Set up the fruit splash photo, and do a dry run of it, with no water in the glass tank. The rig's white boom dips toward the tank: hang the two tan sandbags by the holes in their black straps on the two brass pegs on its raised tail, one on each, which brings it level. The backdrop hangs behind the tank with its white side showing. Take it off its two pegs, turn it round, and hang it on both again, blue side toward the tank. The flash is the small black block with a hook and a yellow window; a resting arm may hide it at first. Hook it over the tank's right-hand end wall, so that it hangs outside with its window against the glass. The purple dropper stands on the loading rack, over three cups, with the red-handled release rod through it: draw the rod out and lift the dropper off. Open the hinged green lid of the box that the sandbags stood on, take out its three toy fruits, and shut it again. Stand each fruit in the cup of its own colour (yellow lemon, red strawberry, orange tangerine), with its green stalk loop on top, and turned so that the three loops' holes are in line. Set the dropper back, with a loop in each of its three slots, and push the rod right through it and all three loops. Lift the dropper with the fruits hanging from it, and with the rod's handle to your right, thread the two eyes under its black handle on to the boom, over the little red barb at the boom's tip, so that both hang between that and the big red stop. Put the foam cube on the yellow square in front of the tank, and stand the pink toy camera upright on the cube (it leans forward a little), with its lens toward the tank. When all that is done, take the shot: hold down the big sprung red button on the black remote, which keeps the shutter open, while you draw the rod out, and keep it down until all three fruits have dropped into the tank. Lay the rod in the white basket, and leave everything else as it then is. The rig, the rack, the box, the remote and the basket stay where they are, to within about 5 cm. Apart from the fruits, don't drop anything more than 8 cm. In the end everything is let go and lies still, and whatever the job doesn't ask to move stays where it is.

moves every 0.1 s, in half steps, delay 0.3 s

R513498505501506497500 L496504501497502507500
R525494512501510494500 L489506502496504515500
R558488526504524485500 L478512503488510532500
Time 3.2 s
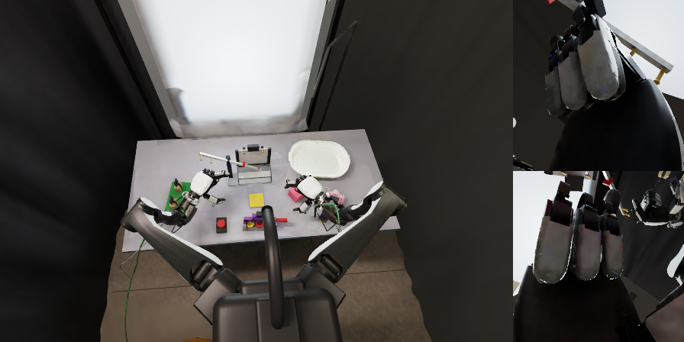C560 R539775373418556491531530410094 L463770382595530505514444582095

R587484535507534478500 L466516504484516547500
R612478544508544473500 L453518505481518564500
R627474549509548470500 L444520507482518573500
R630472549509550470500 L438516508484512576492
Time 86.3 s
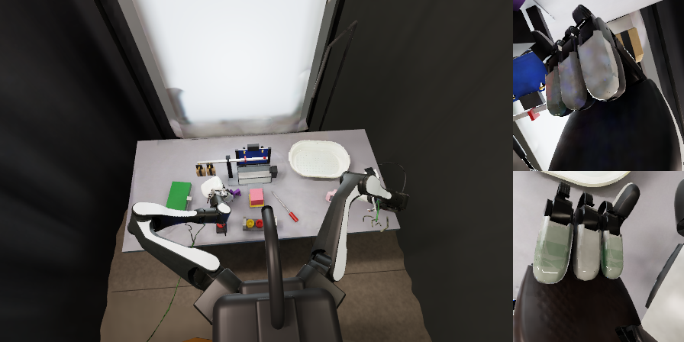C560 R621766398538531587573432493032 L465782381561564547440499580035

L497498495
L490494490
L479480480
L468468474
L445466472495508521500
L426468473490516543500
L423486487488520554500
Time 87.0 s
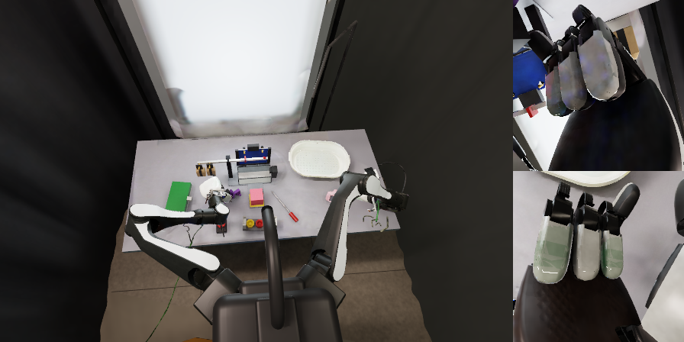C560 R621766398538531587573432493032 L463780379561564546441499581036

L428504498486524561500
L434518506482526563500
L438526508481526561500
L441534509479526562500
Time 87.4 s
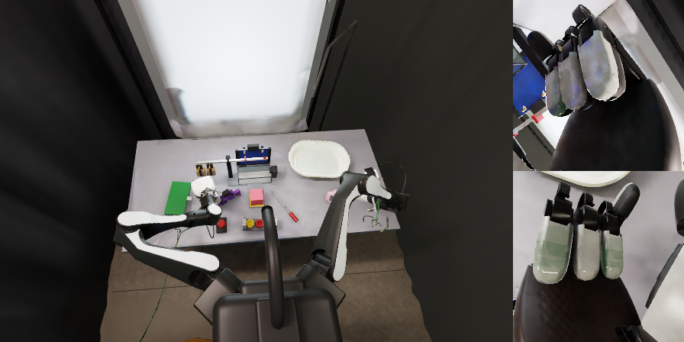C560 R621766398538531587573432493032 L449776375542584534454488588036

L441538509478526563500
L445542508477526562500
L447546507477526562500
L457550505479524555500
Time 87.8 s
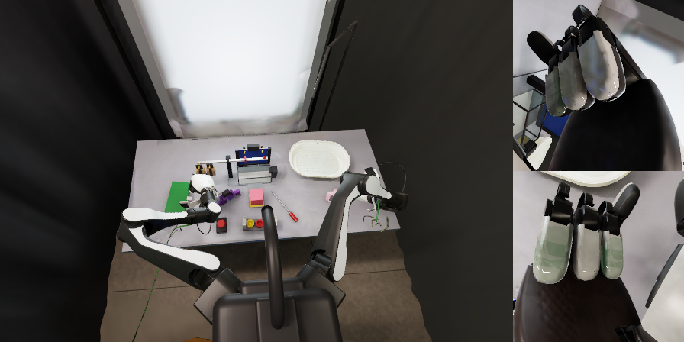C560 R621766398538531587573432493032 L435779377502598517478484596036

L465554502479522548500
L480546499484514533500
L491538497489508520500
L501522497494506509500
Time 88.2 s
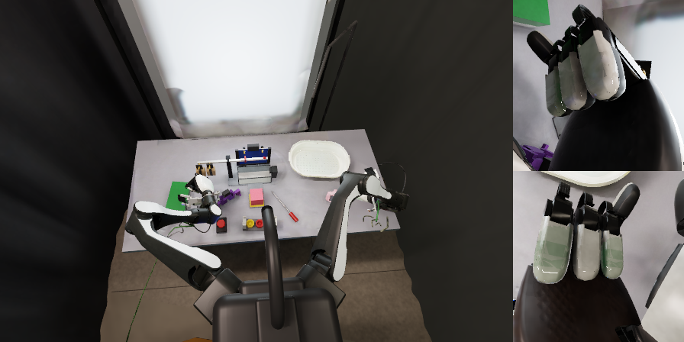C560 R621766398538531587573432493032 L423786379462592507500492600036

L503510498
L501506497
L498504497
L498502497
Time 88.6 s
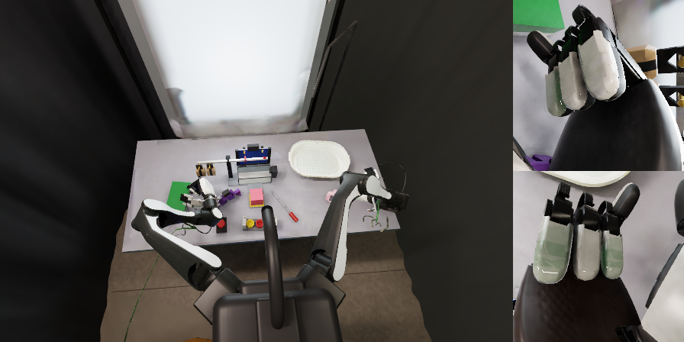C560 R621766398538531587573432493032 L421791379451587504506499600036

hold
L501502497
L501504497
L501504497
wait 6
L500506500
L499510498
L496524498
L494534499500498500500
L493540497
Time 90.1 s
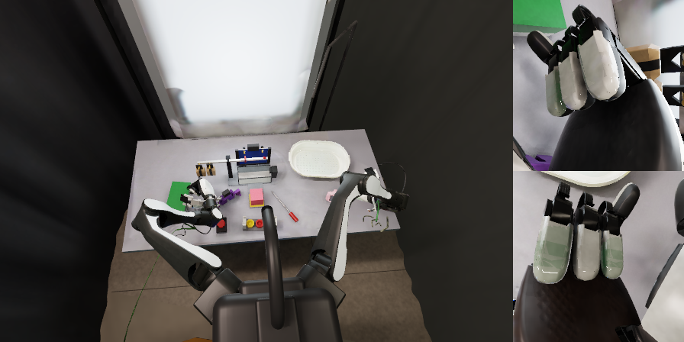C560 R621766398538531587573432493032 L421792379450587504507500600036

L493540497
L496532498
L499522498
L499510498500498500470
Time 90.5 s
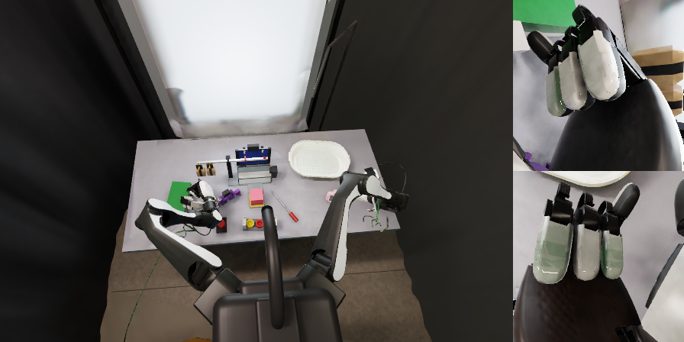C560 R621766398538531587573432493032 L420798379451587503506500600036

L498502501500498500470
L498500501500500500481
L500500500500500500494
hold
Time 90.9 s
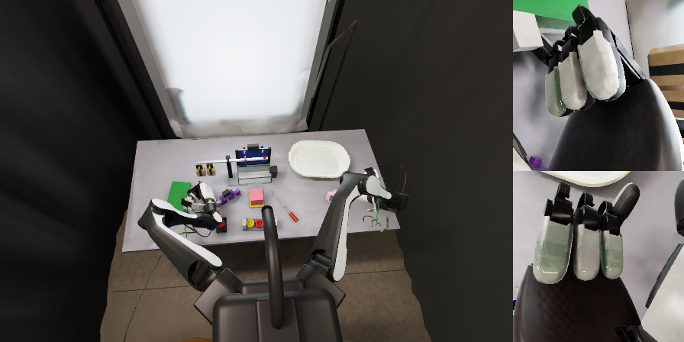C560 R621766398538531587573432493032 L419802378450587503506500600023

hold
hold
L499490503
L498480501
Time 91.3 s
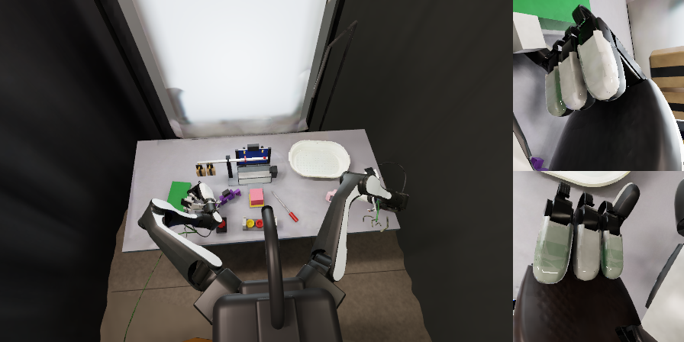C560 R621766398538531587573432493032 L419802378451587502505501600009

L494460502
L489440502
L473424504
L459418504
L440418504504498499500
L427422506
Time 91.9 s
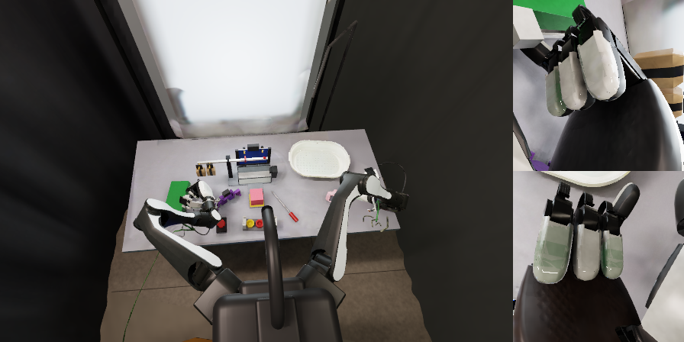C560 R621766398538531587573432493032 L419795378451587502506502600009

L412432506504498499500
L405442506503496498500
L397456505502498499500
L391470504502496499500
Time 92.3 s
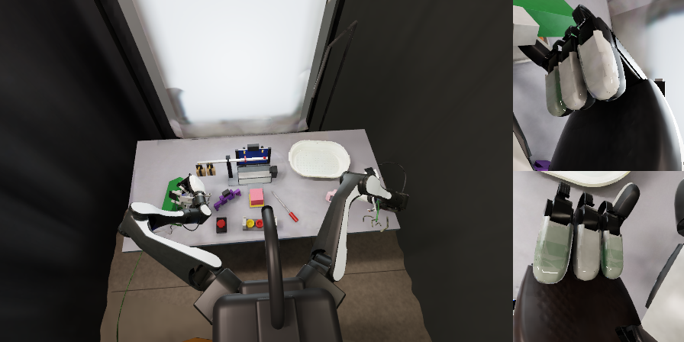C560 R621766398538531587573432493032 L411783379454589502507501600009

L403484500498496501500
L427496499496498501500
L454502500
L468502500
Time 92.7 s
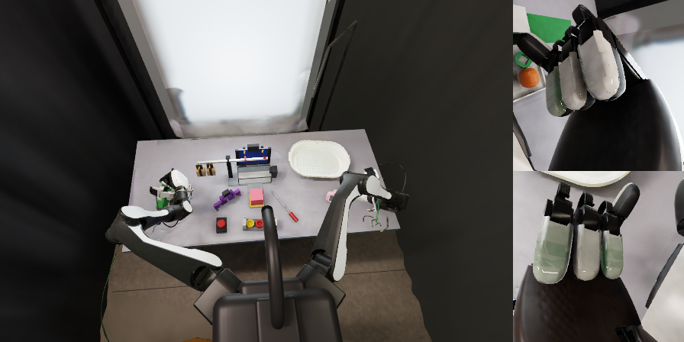C560 R621766398538531587573432493032 L394777380458590504506498600009

L490494500
L502486499
L519470499
L528456498
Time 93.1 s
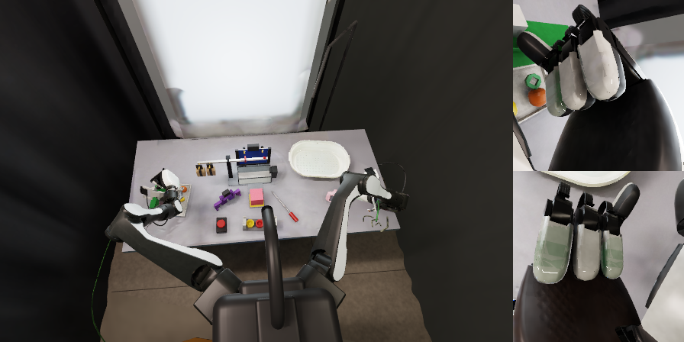C560 R621766398538531587573432493032 L386777380458591502505500600009

L538460496506486481500
L542470491511474466500
L540500487510460454523
L538526484508452448523
